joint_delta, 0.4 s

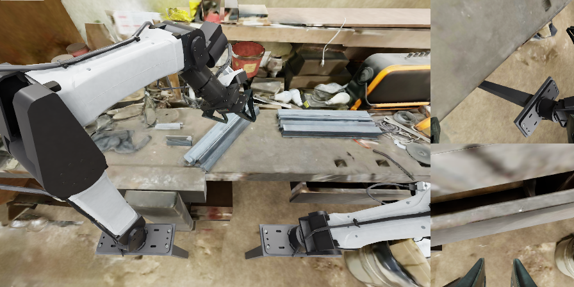R joints -91 109 51 -22 -40 -74, 102 -556 -3, 64 -15 -75, -23 -97 0, 22. L joints -32 98 93 -64 34 -9, 271 -53 218, -6 -63 -78, -48 -66 57, 98. Camera -62 3 561, 58 1 -81, 1 -100 0

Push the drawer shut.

done
